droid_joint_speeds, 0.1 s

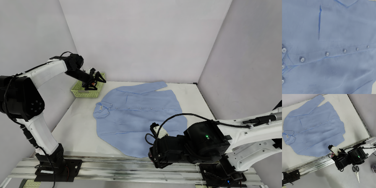R joints 97 85 71 -55 21 68, 19 -62 166, 31 39 -87, -46 86 22, 55. L joints -4 102 96 -58 37 -21, 407 276 215, 30 -61 -74, 3 -76 64, 87. Camera -172 4 652, 75 1 -66, 2 -100 2

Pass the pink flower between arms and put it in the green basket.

[-0.24, -0.16, -0.35, 0.63, 0.09, -0.42, 0.46, -0.14, -0.21, -0.33, 0.25, 0.27, -0.35, 0.06]
